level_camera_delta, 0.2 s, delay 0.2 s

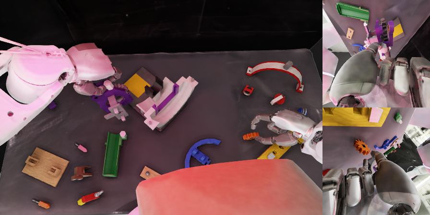R 315 736 199, -58 81 -8, 16 1 -99, 25, tips -46 -78 198, -44 -110 198, -25 -78 96, -5 -81 91, 14 -87 81. L -148 558 288, 0 99 13, 59 -11 80, 17, tips -43 82 193, -44 108 194, -26 76 99, -5 79 94, 13 84 84. Camera 803, 0 93 37, 100 0 0

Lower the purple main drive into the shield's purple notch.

R500500500500500500499i500500500 L585454504490477496483t500500500
